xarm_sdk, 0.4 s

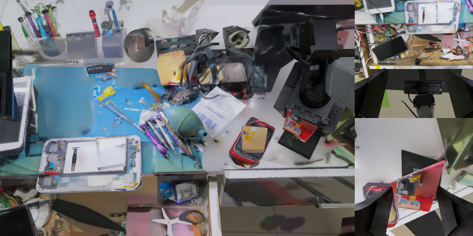R 414 -244 65, 38 -22 -90, -52 -86 -1, 67. L 268 273 323, 47 1 -88, 0 -100 -1, 87. Camera -5 -1 721, 54 3 -84, 0 -100 -3
right.set_servo_cartesian([414.5, -243.5, 64.8, -179.6, -26.3, -31.3])
right.set_gripper_position(653)
left.set_servo_cartesian([268.5, 272.9, 323.5, -179.7, -27.9, 0.0])
left.set_gripper_position(850)

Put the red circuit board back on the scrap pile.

right.set_servo_cartesian([413.3, -248.3, 43.4, -180.5, -26.9, -32.2])
right.set_gripper_position(477)
left.set_servo_cartesian([268.3, 272.8, 323.5, -179.7, -27.9, 0.0])
